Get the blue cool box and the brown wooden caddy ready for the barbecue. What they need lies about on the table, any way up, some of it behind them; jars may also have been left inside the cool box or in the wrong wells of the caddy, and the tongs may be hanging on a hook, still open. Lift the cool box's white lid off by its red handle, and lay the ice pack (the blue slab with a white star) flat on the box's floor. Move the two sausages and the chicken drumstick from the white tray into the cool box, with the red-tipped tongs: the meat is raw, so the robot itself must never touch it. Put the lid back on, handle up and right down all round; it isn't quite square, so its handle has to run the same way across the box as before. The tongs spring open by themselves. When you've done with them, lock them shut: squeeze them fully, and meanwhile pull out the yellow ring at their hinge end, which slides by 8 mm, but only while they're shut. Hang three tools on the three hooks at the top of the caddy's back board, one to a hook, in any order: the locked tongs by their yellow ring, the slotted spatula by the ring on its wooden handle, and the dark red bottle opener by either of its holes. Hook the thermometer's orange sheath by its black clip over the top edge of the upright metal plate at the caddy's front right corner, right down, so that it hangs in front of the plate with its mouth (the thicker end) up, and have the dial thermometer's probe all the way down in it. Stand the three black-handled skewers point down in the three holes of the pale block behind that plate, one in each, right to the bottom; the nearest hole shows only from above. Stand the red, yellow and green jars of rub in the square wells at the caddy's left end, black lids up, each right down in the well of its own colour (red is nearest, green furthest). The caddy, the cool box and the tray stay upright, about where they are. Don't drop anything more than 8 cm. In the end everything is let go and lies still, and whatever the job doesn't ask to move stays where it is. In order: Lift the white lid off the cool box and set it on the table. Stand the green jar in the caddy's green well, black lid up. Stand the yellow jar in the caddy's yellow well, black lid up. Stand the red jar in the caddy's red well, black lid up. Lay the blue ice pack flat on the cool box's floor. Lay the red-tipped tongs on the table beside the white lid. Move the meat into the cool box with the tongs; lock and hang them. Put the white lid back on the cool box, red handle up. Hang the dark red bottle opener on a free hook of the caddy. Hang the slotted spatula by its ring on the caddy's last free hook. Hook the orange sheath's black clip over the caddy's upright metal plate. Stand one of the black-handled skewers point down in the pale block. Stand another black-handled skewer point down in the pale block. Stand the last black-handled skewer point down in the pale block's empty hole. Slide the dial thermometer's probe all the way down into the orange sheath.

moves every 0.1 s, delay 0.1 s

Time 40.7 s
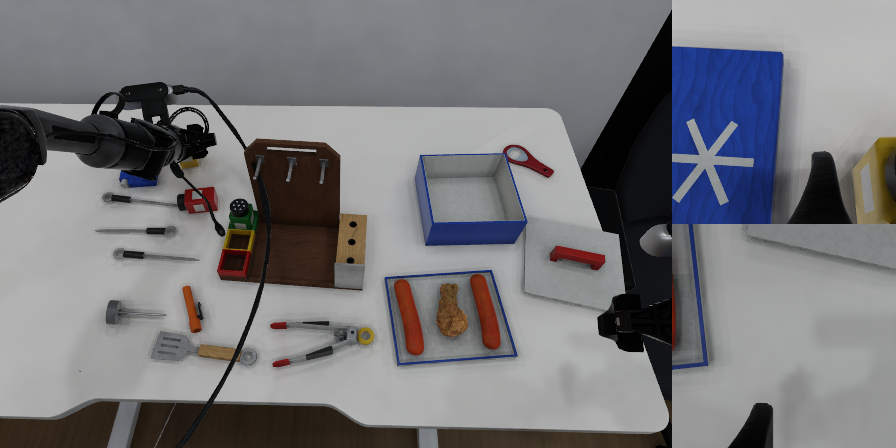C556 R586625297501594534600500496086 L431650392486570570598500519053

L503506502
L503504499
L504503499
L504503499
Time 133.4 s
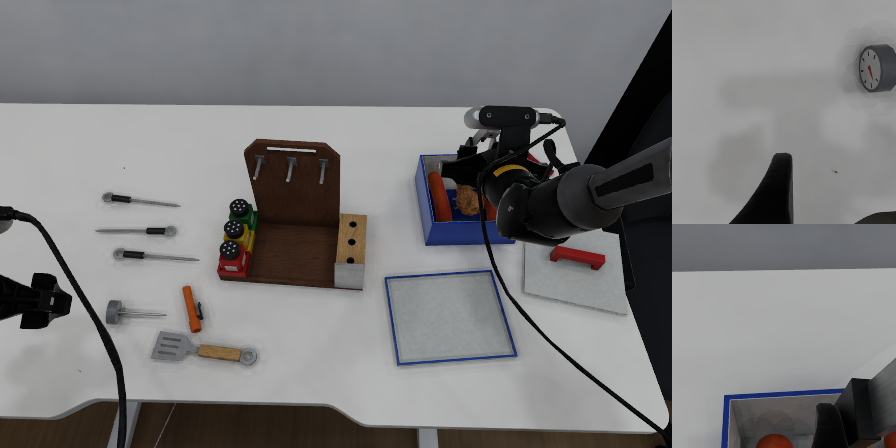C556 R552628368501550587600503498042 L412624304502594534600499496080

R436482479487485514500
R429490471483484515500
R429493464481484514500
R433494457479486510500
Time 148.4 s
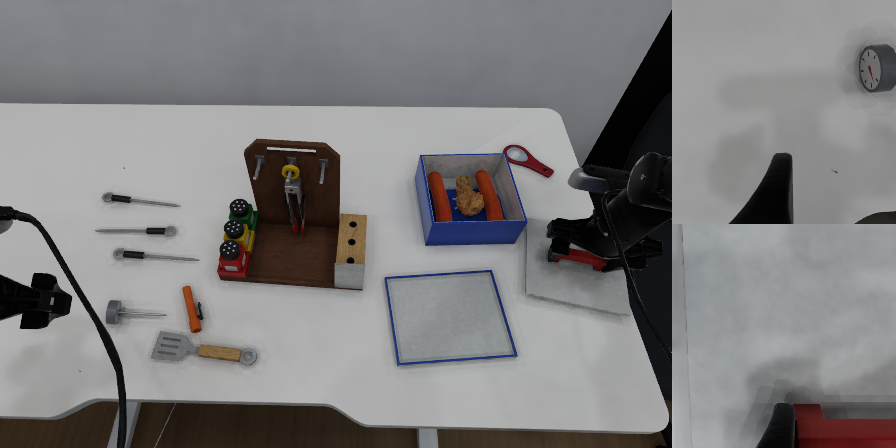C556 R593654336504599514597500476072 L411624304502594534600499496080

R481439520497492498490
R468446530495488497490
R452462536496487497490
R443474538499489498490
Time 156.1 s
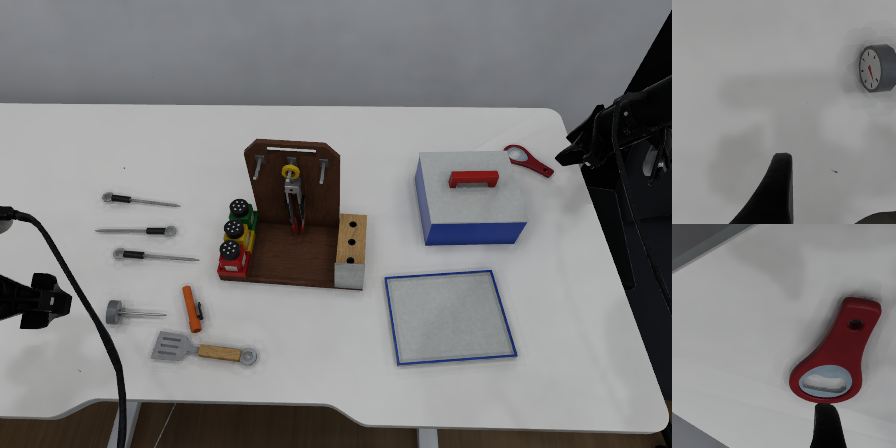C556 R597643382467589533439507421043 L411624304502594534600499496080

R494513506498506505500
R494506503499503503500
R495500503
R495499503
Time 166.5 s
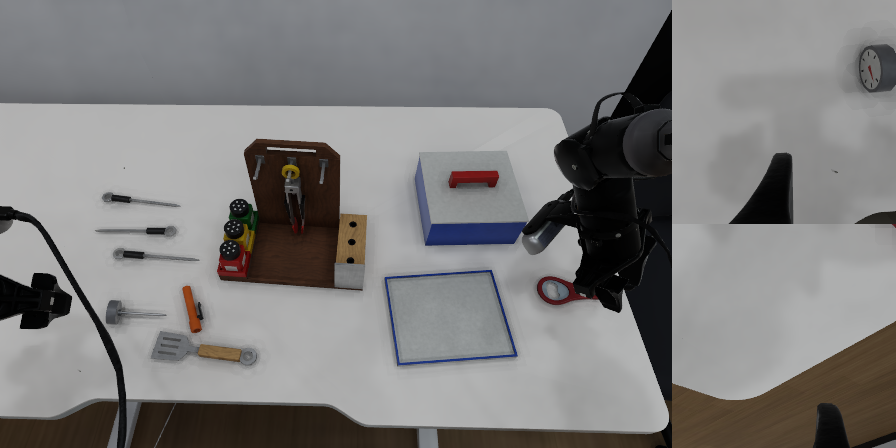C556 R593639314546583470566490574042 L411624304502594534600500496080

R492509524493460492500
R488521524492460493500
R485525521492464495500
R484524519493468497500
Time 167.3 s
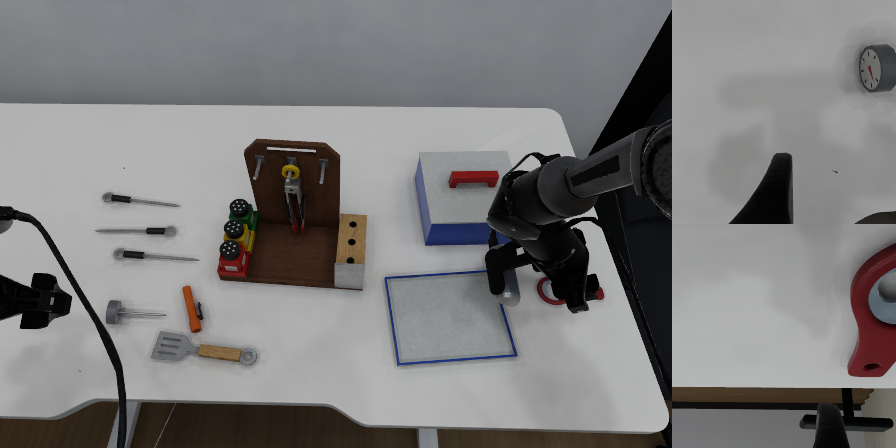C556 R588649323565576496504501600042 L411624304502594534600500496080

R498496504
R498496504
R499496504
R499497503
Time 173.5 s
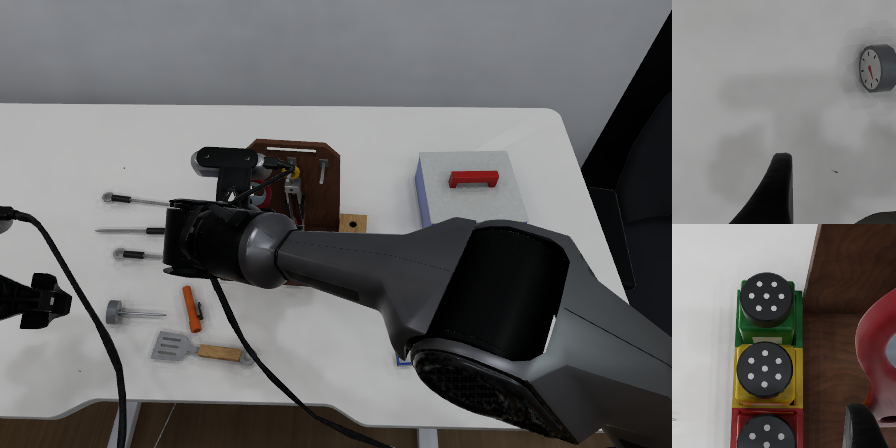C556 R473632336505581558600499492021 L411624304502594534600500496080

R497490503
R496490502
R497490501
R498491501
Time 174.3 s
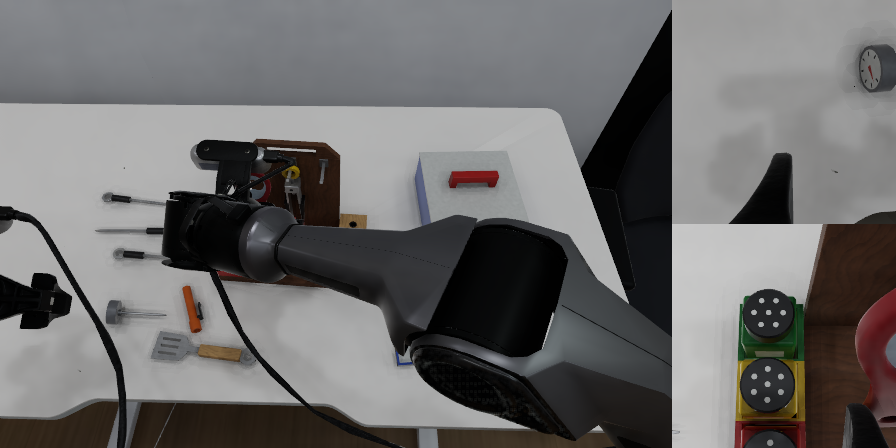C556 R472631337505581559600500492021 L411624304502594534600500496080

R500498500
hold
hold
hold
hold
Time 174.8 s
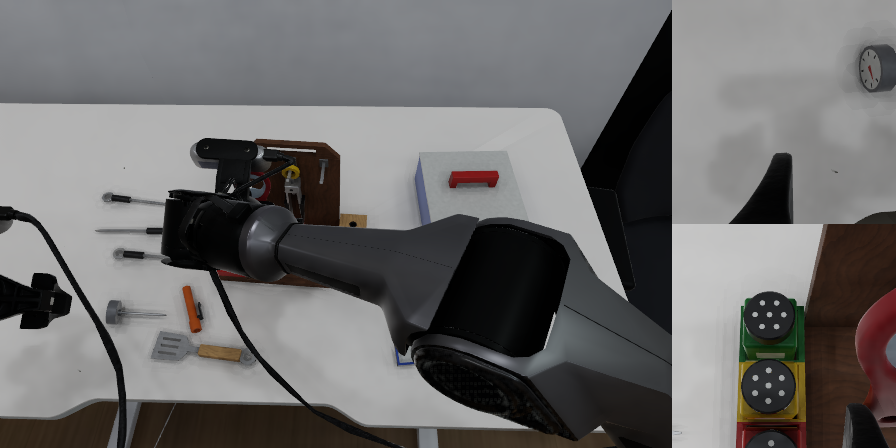C556 R472630337505580559600500492021 L411624304502594534600500496080

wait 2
R500502502
R500504503
R499505506
R499505509
R500507511
R501510511
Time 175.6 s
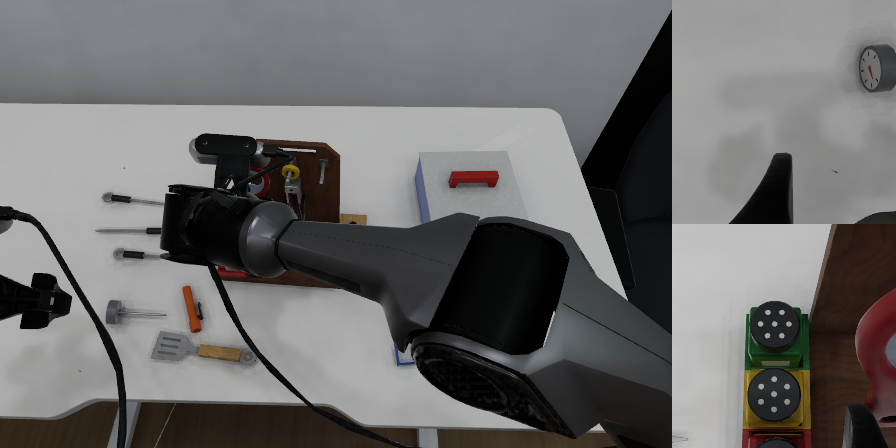C556 R472629339504580560600501492021 L411624304502594534600500496080

R501512511501499499490
R500512512504499499490
R498511512506499499490
R497510511508499499490
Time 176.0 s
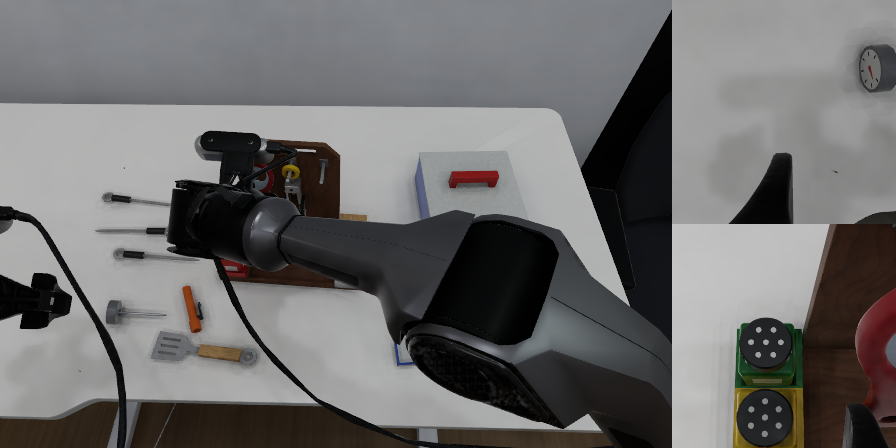C556 R473631342505579561600500491021 L411624304502594534600500496080

R497510511509499500490
R497509512511499500490
R498510512511499500490
R498511511511498499490
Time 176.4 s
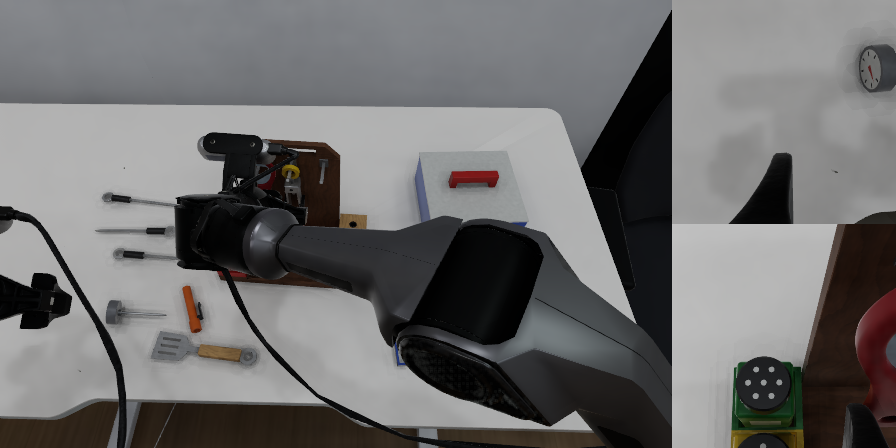C556 R473632346506572569600500490021 L411624304502594534600500496080

R497511506507498499490
R496510502504498499490
R496509499
R497508498
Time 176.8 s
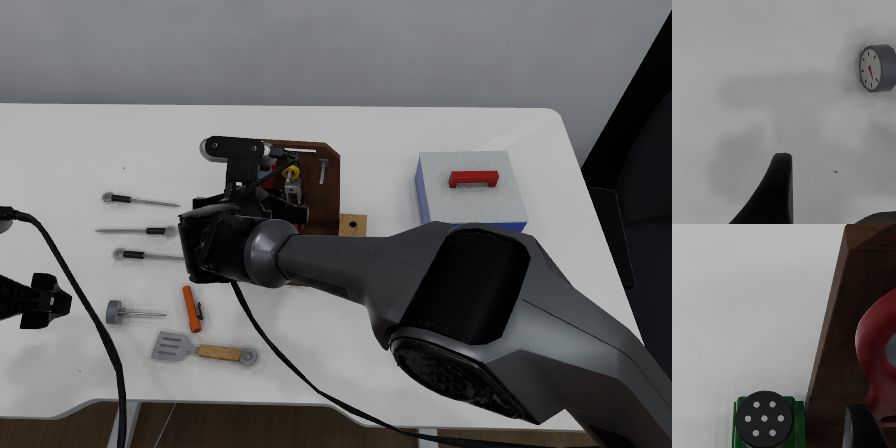C556 R474633349506567574600501491021 L411624304502594534600500496080

R497508497
R497508497
R497507497
R498505498
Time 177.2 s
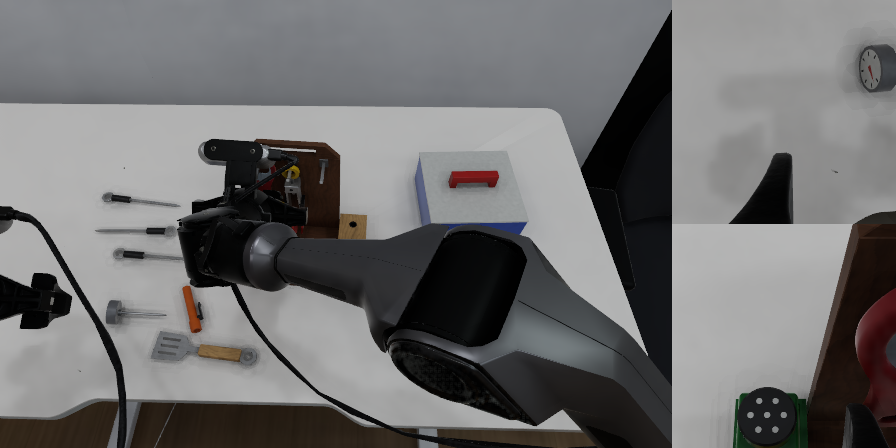C556 R473634349506566575600501492021 L411624304502594534600500496080

R499503499
hold
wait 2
R500500500500500500516
R500500500500500500516
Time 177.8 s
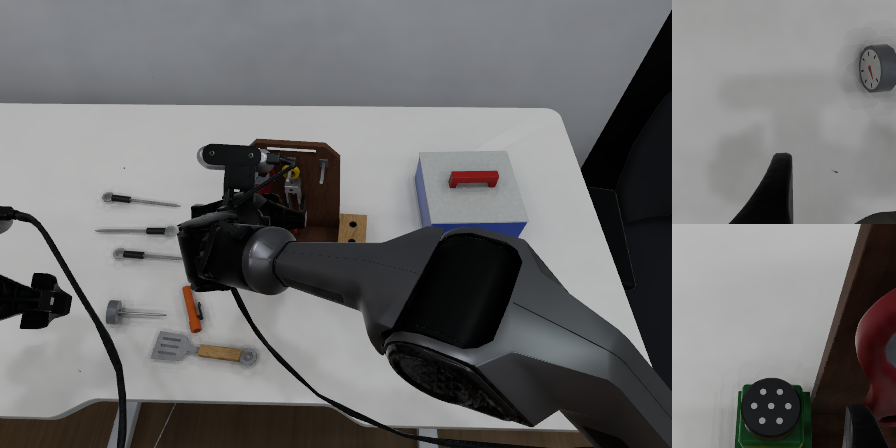C556 R473635348505566575600500493022 L411624304502594534600500496080

R500500500500500500512
hold
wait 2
R500493492 L513503504495512502500
R500486484 L527507508491524503500
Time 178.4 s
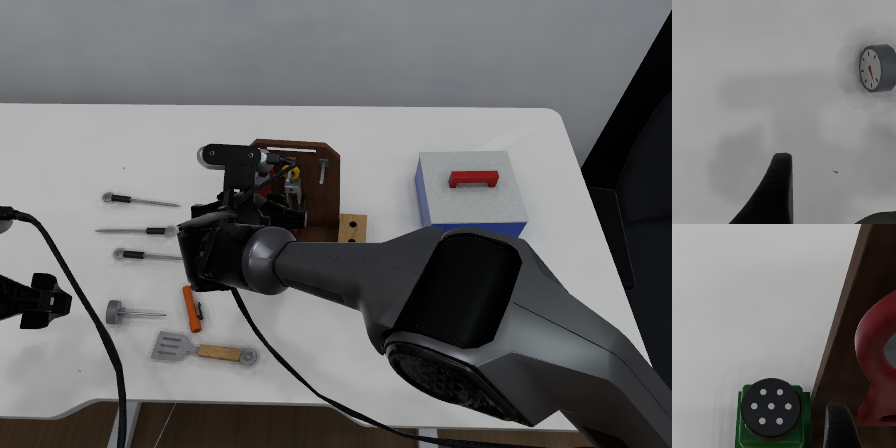C556 R473635348506566575600500493035 L412624304502594534600500495080

R514477477495500497500 L536509509487532505500
R528469475491500494500 L538511507486535506500
R551478477483499489500 L538512504486536508500
R566492478477497485500 L538512502487536509500
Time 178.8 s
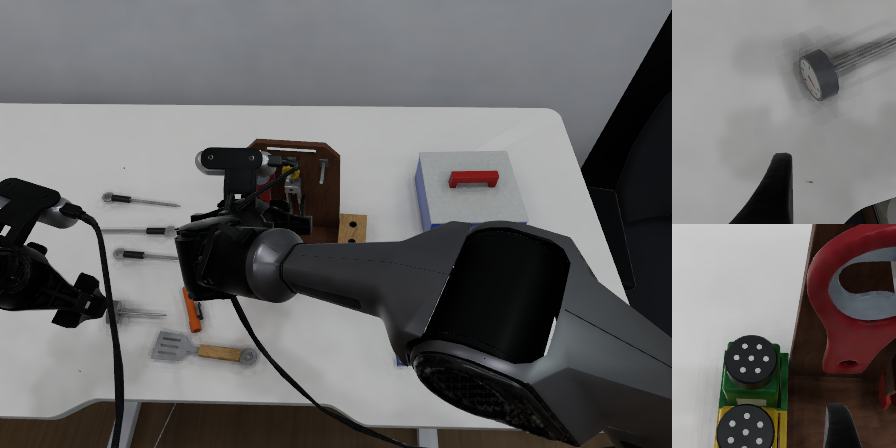C556 R476630340506571570600496496035 L423627307507598521593502462080

R575502478474495486500 L538513500487536510500
R577505477473494488500 L538513499488536511500
R573503476474493492500 L538514497488536512460
R570500475475492496500 L538514495489536513460
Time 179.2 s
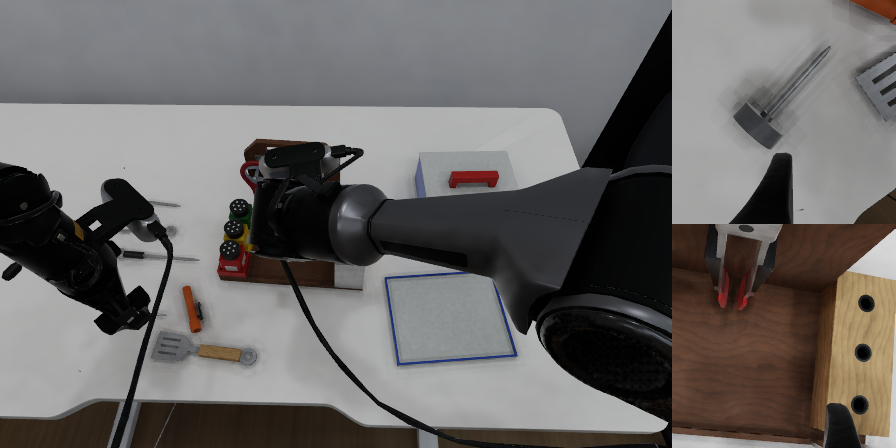C556 R501630331516587547598479504035 L436631308501600507570504428072

R569498475478492499500 L537514493490536514473
R569497476480493502500 L537515492491536514492
R568497476483494504500 L536516490492536515500
R567496476485494506500 L536516489493536516500
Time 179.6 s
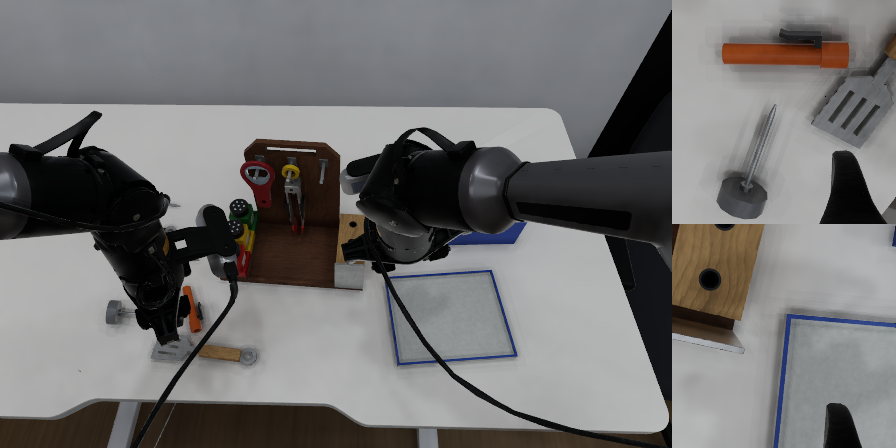C556 R525630322516596524596480517035 L450635306488599499535503406038

R566495477489496509500 L535518487495535517500
R566494478493498511500 L533520486496535517500
R566492479499502512500 L519523489498525513500
R566491481503505513500 L506524493498516509500
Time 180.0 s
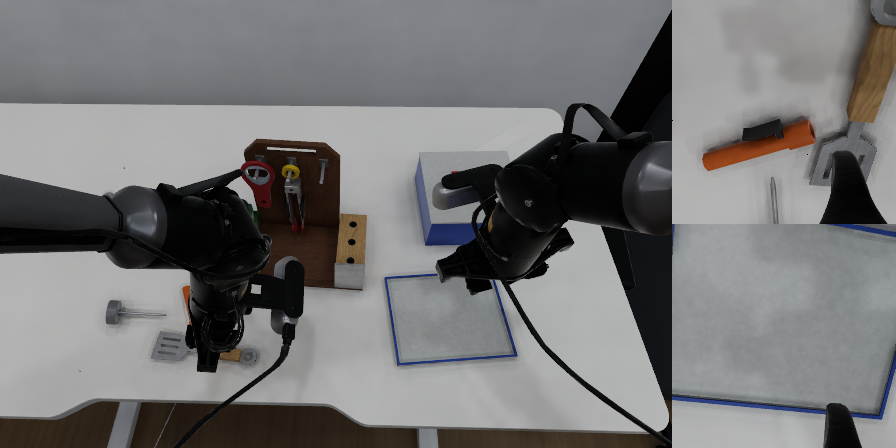C556 R549628312507599511597491522035 L462642302472596502496501400038

R566491482509509511500 L499516498499507505500
R566490483513512509500 L499509500500504502500
R560491483515514505500 L500504499
R555492483516514502500 L500503498
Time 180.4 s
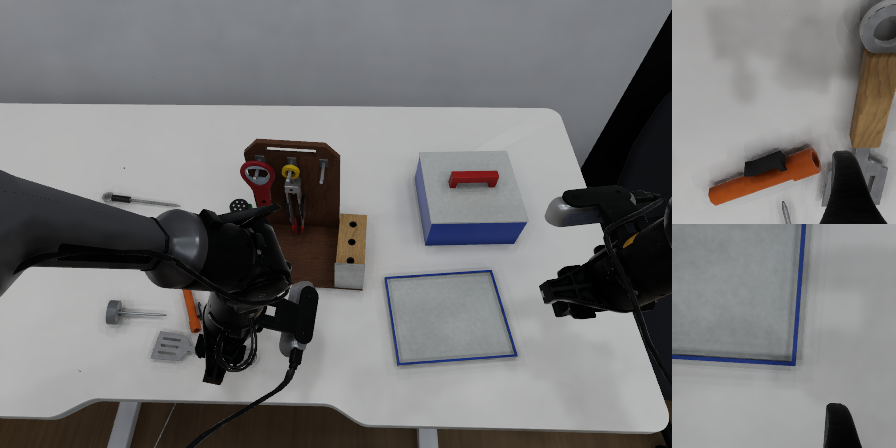C556 R572626303497598518599501511035 L463646301468594504487500401038

R542493486514512500500 L499503497
R532494489512509498500 L498503497
R518495495508506499500 L498502498
R509496500505503499500 L498502498
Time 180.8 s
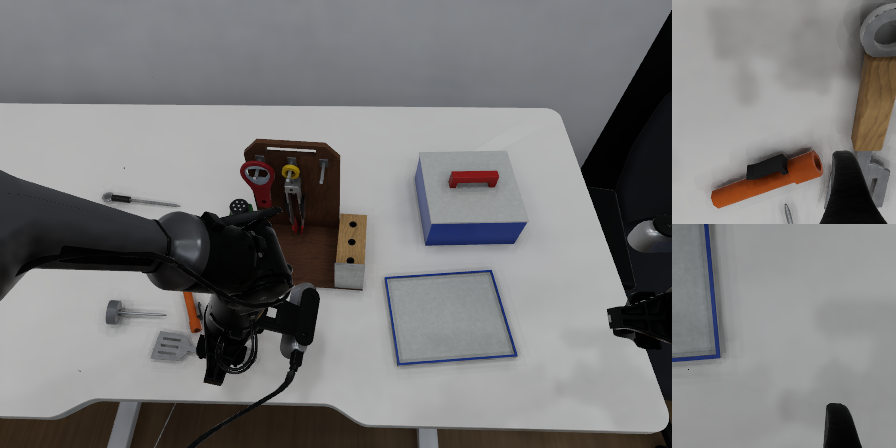C556 R585625297500595531600501498035 L463646301467594505486500401038

R504497503503501500500
R502497503
R502497503
R502497503502502500500
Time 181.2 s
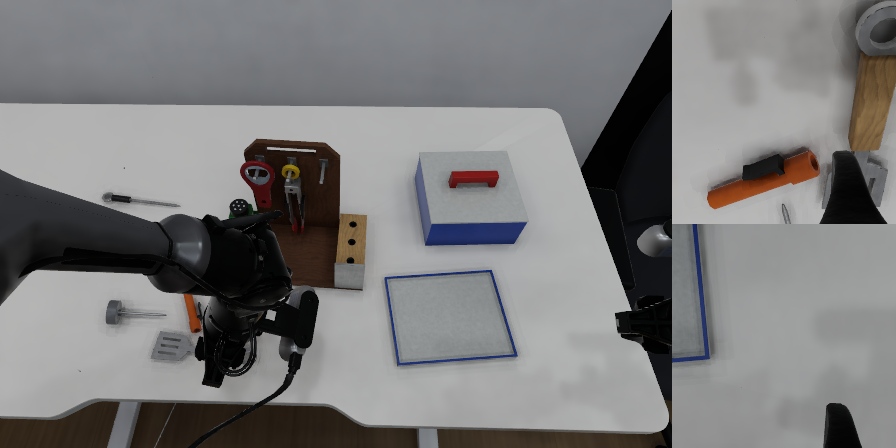C556 R586625297501595532600500498035 L462647301467594505485500401038

R501497502
R501498502
hold
hold
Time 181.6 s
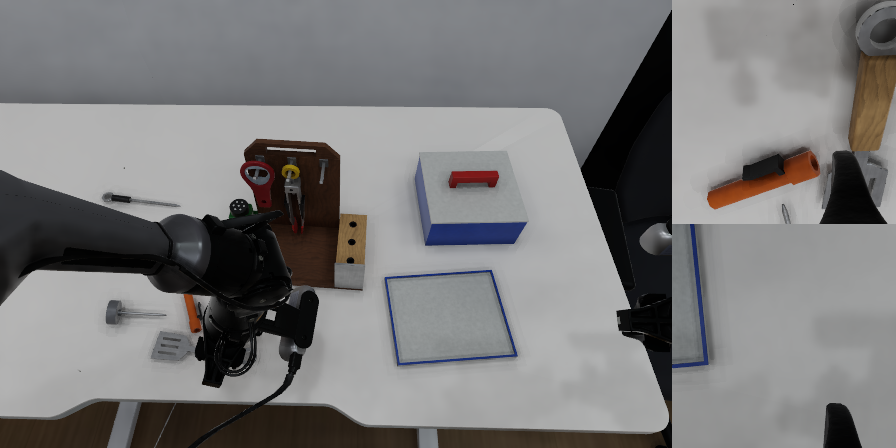C556 R586624297501594534600500497035 L462647301467594505485500401038

hold
hold
L496512501500499501500
L491525502
L488530502500498501500
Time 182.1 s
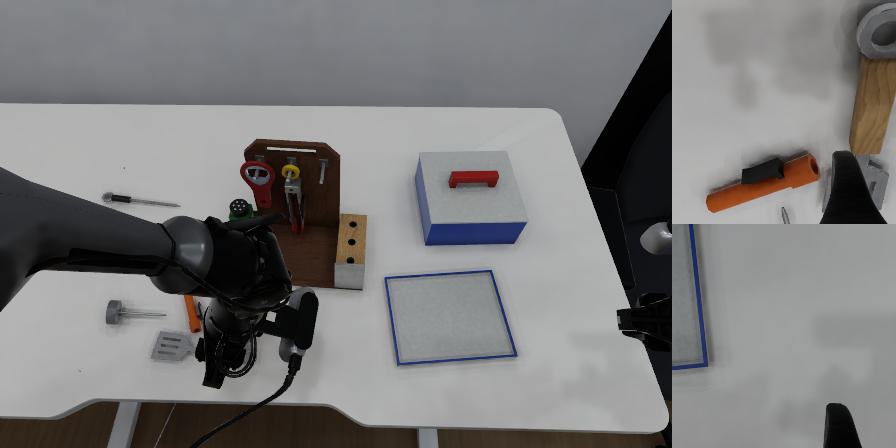C556 R586624297501594534600500496035 L462649300466594505485500401038

L488530502
L490523503
L492518503
L495510503
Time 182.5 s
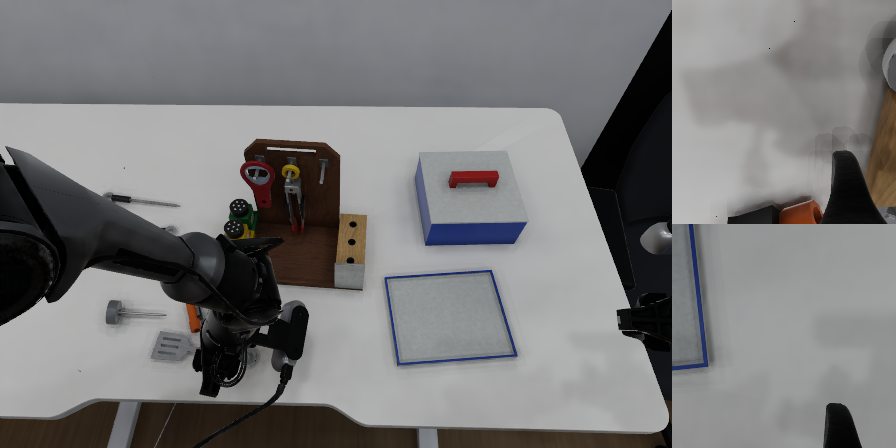C556 R586624297501594534600500496035 L458658301465594504486499401038

L497504502
L498501502
L498501502
L498501502
L499501502
L498501501500499500462
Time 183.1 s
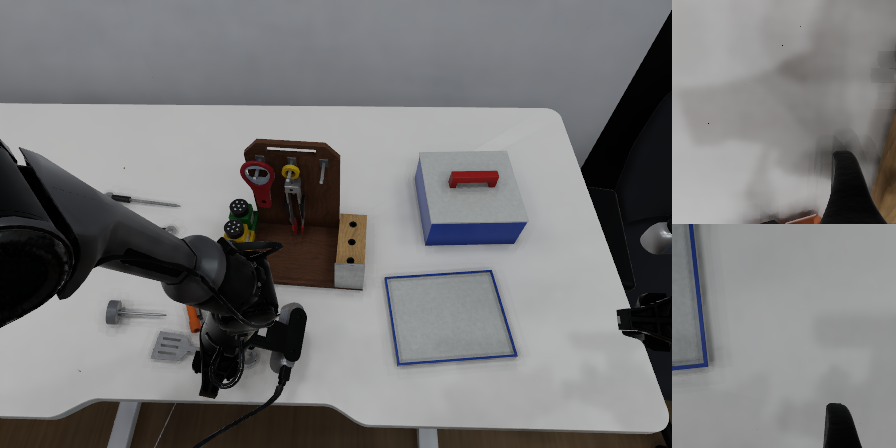C556 R586624297501594534600500496035 L458660301466594504486500401038

L498501502500499501462
L499501502500499500477
L499501502500500500485
L500501501500500500485
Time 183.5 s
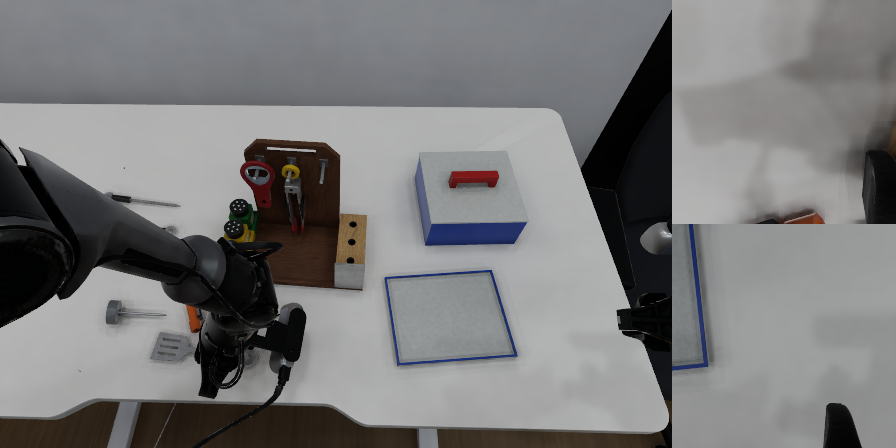C556 R586624297501594534600500496035 L458660301465594504486500401015

L500501501500500500485
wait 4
L500489501
L501477500
L509468497500496493490
L518461494500492487490
L530469492501486478490
L537479491502482472490
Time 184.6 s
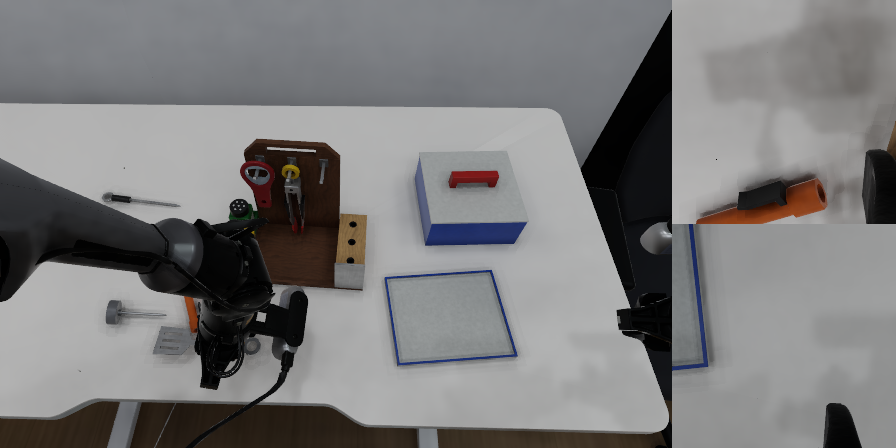C556 R586624297501594534600500496035 L461652301474596504492502400015

L541484496504478469490
L544484504507477467490
L541479512510475468490
L538475518511475469490
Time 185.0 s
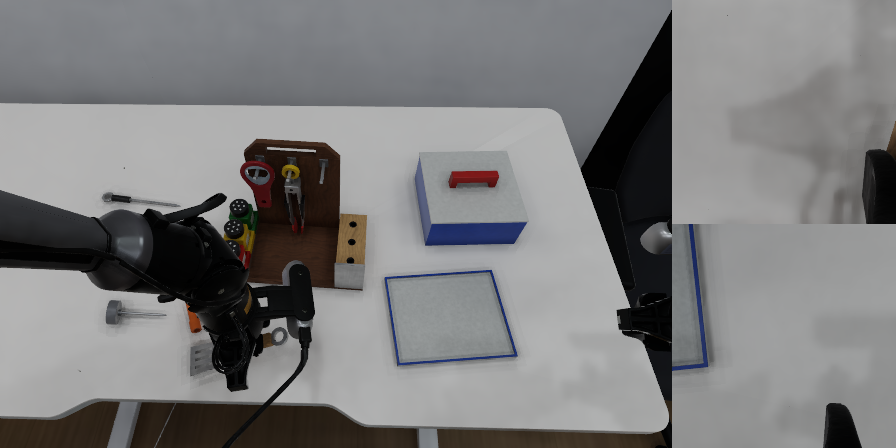C556 R586624297501594534600500496035 L473648300504600504518504402015

L532471524513474470490
L528469527514473471490
L521468529517472474490
L517467530518472476490
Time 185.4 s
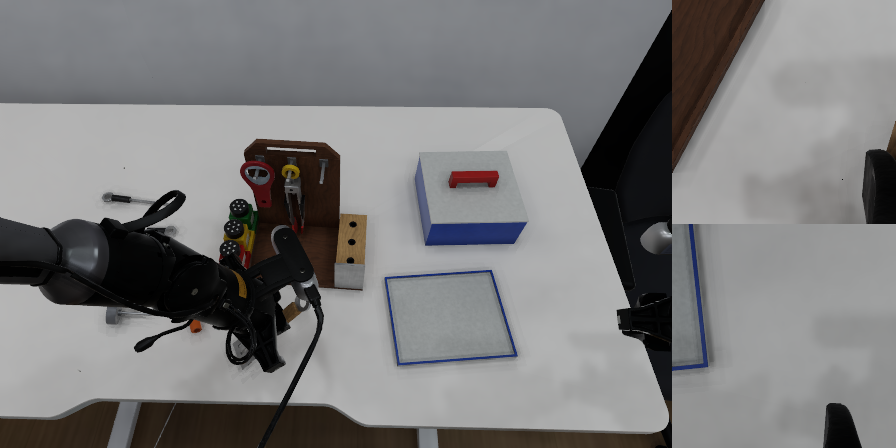C556 R586624297501594534600500496035 L482641307531592522547505412015

L514470529521471480490
L513473528523469483490
L513473535522467484490
L513473540519466484490
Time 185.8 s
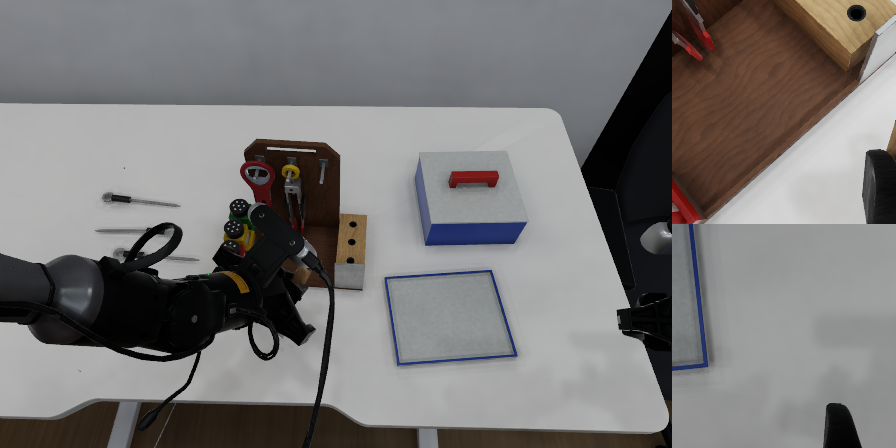C556 R586624297501594534600500496035 L487634316537576553575509434015

L516474545516468483490
L519473548515469482490
L513483542510479487490
L506492536506488492490
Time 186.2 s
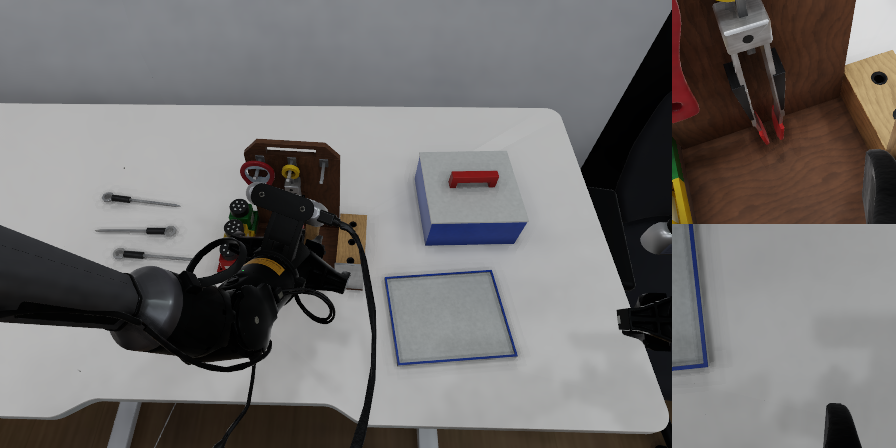C556 R586624297501594534600500496035 L492629331525560576594504465015

L503496521503495496490
L502495511502498497490
L504493504
L505491502
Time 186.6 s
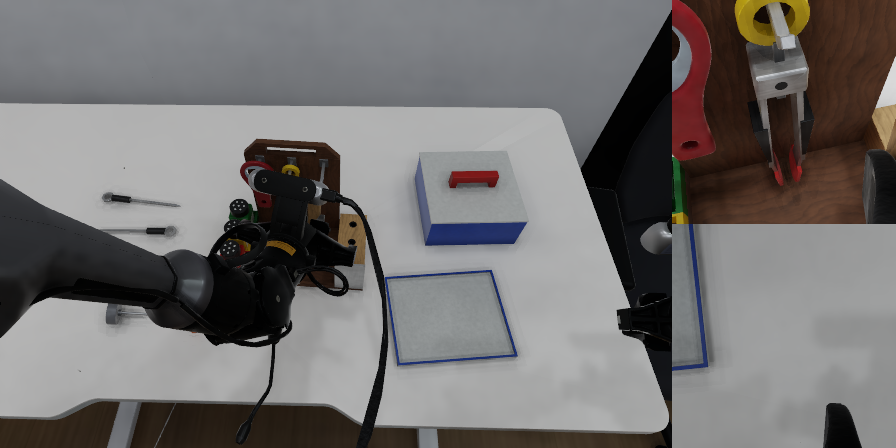C556 R586624297501594534600500496035 L492630337522558579596501473015

L504491502
L504491502
L504492502
L503493502
L502494501
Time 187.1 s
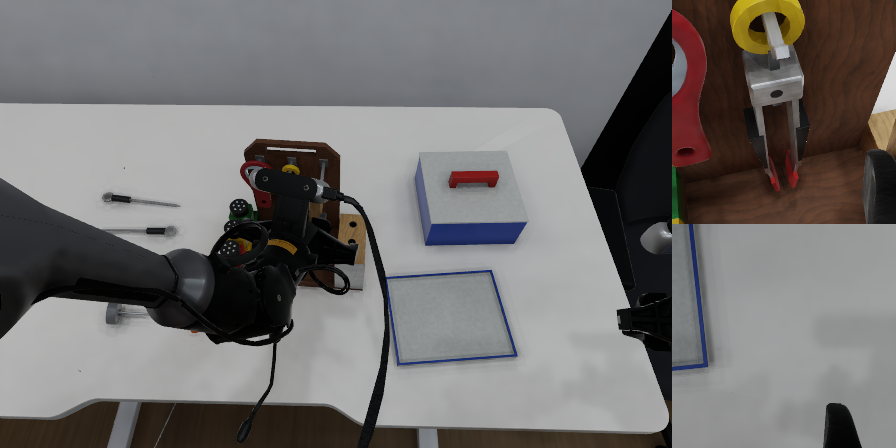C556 R586624297501594534600500496035 L493629338522557579596501473015

L502496500
L501497500
L501498500
L501498499
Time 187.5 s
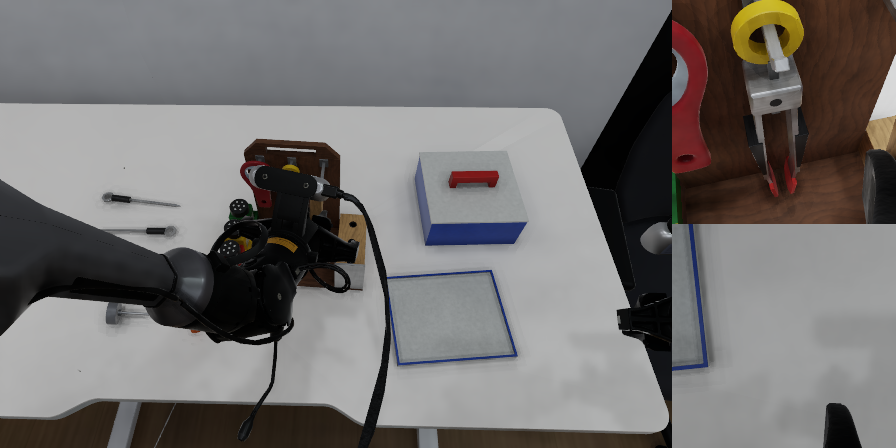C556 R586624297501594534600500496035 L493628338522556580596500473015

hold
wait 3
L501502502
L502503504498501501490
L502504507
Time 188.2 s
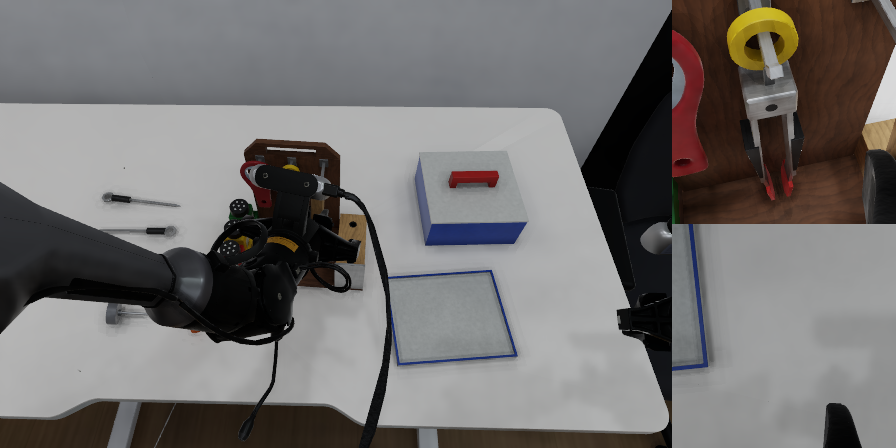C556 R586624297501594534600500496035 L494627338523555580596499473015

L500507509
L498508506
L498509503
L498510501
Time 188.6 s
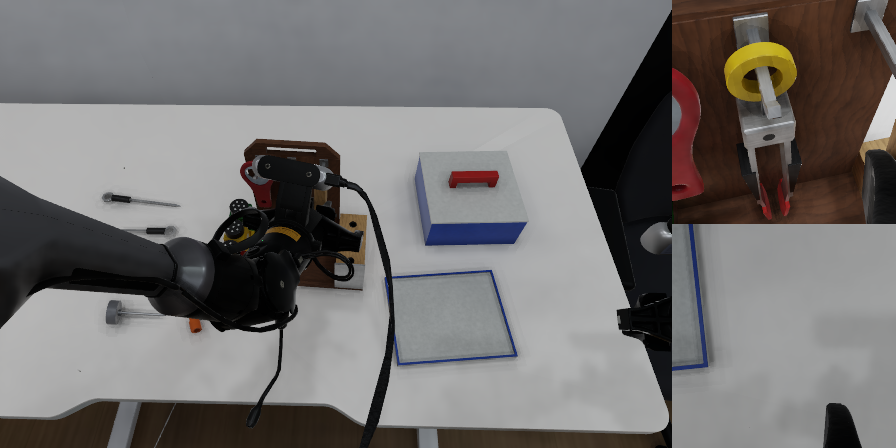C556 R586624297501594534600500496035 L495626340524555580596498473015

L498510501
L498510500
L499510500
L500509500
L499506500
hold
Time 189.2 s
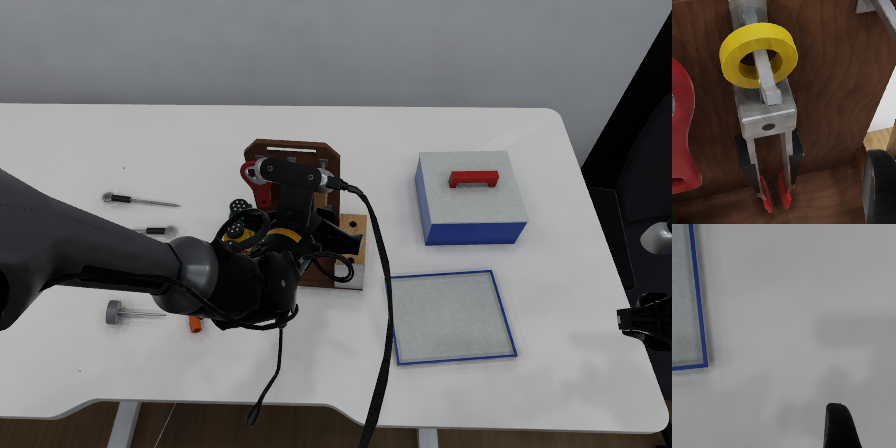C556 R586624297501594534600500496035 L494629340523557579596499472015

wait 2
L500501503
L500503507501499500490
L500504510504499500490
L501503512507499499490
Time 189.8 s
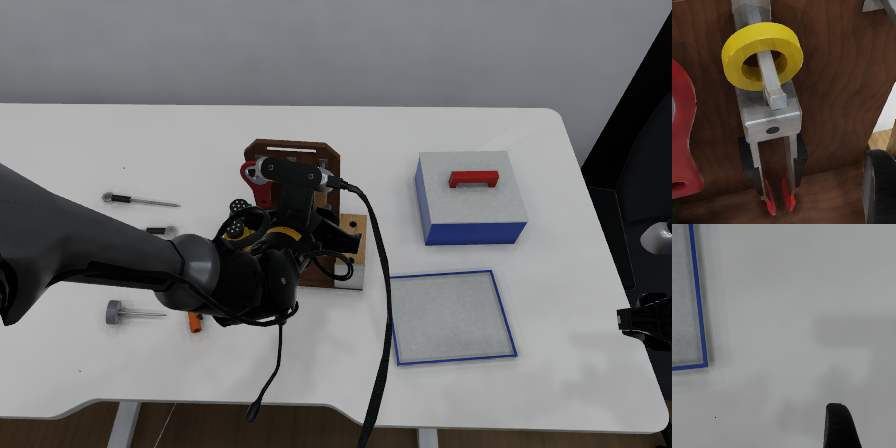C556 R586624297501594534600500496035 L494630341523557579596500471015

L500502514511498497490
L501500515513498496490
L501499515514498495490
L501499514515499495490
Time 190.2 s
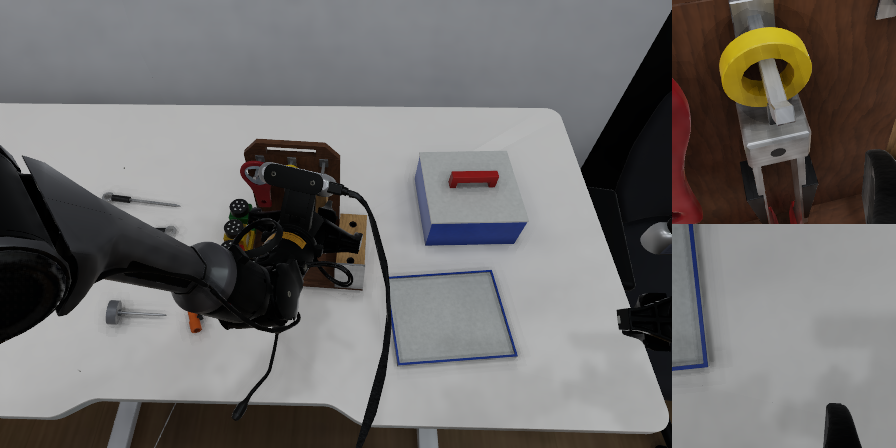C556 R586624297501594534600500496035 L495632345524549584596502472015

L500499510510499496490
L500499505505499497490
L500499502
hold
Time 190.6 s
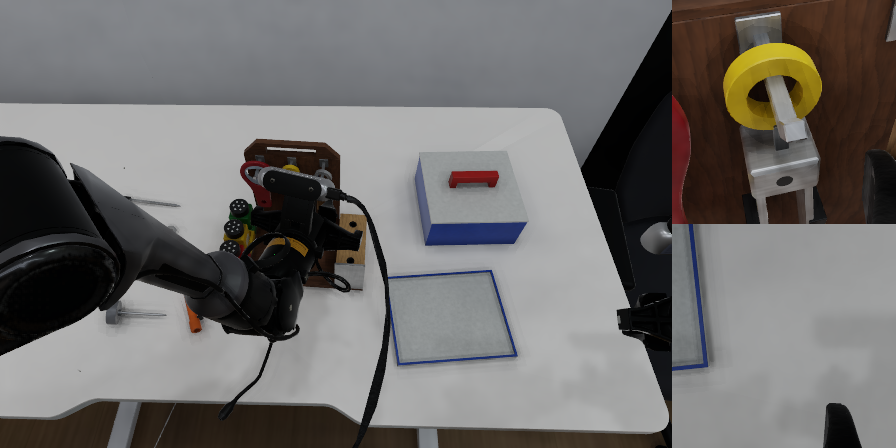C556 R586624297501594534600500496035 L495632348525540588596502472015

hold
hold
hold
hold
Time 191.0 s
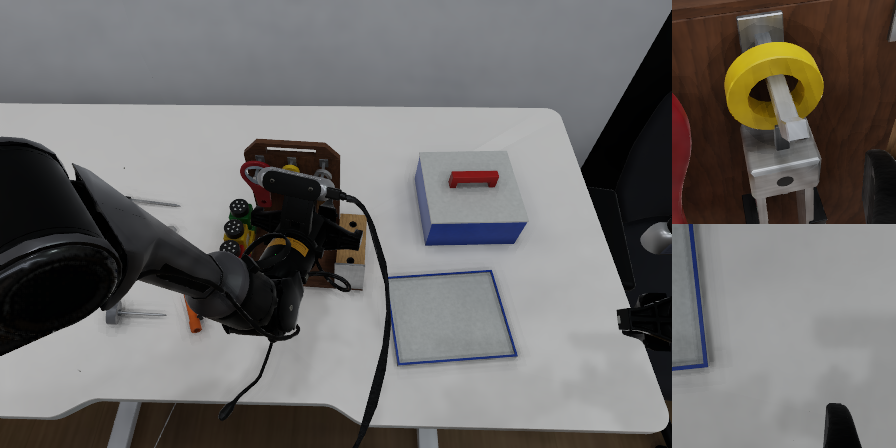C556 R586624297501594534600500496035 L495632348525539589596501473015

hold
hold
L500498501501500500517
L500499500501500500517
L500499500500500500513
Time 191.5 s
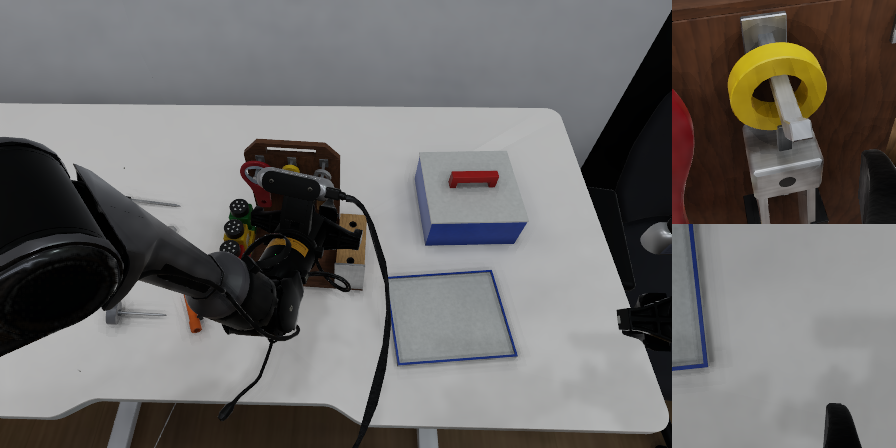C556 R586624297501594534600500496035 L495632348525539589596501473024

hold
hold
hold
hold
